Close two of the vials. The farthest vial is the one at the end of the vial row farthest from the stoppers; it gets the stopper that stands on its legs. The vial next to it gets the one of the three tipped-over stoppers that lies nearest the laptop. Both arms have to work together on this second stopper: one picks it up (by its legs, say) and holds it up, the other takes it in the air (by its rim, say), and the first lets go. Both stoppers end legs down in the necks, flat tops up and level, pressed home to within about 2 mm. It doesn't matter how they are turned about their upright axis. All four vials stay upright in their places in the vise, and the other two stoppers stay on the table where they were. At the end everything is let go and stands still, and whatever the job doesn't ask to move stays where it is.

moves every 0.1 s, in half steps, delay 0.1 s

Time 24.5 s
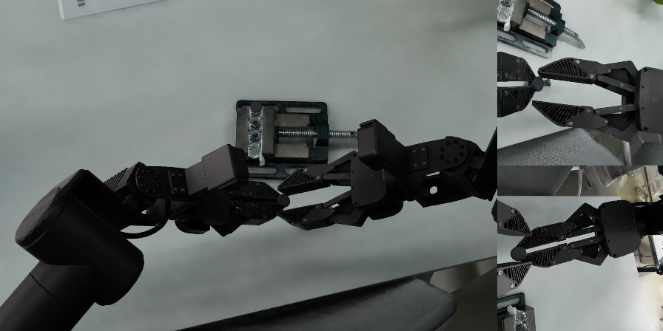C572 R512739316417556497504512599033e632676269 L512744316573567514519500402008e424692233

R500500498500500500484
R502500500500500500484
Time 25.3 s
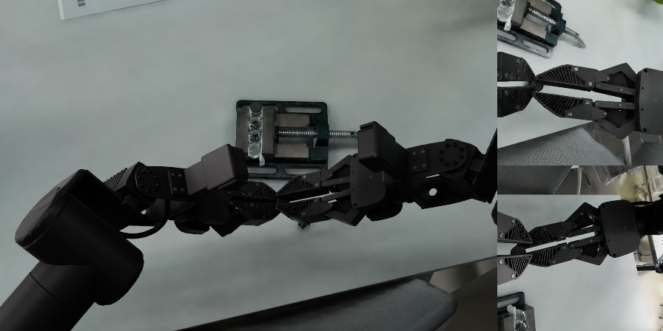C572 R512740316417556498505511599015e633677269 L512744316573567514519500402008e424692233

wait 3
L500500500500500500525
L500500500500500500525
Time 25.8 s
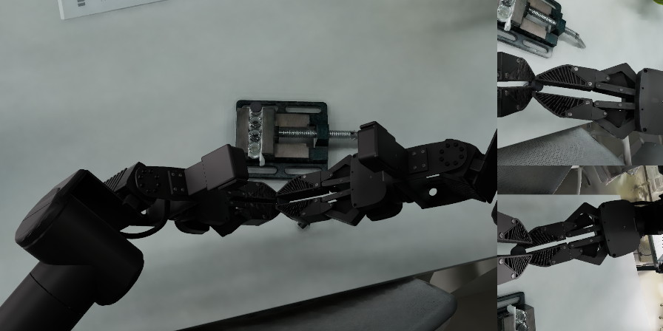C572 R512740316417556498505511599015e633677269 L512744316573567514519500402011e424692233

L502500500500500500520
L502500500500500500508
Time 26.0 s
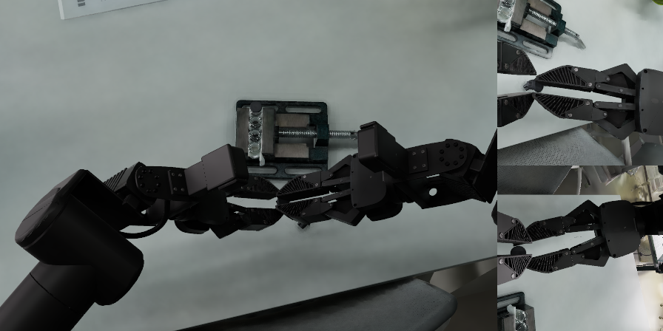C572 R512740316417556498505511599015e633677269 L512744316573567514519500402027e424692233

hold
hold
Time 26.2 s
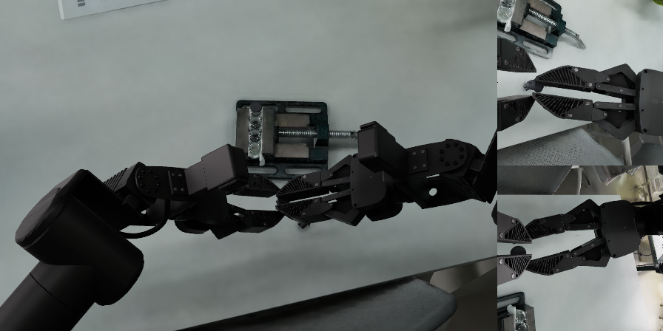C572 R512740316417556498505511599015e633677269 L512744316573567514519500402030e424692233

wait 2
L494496499
L486492497
L478488496
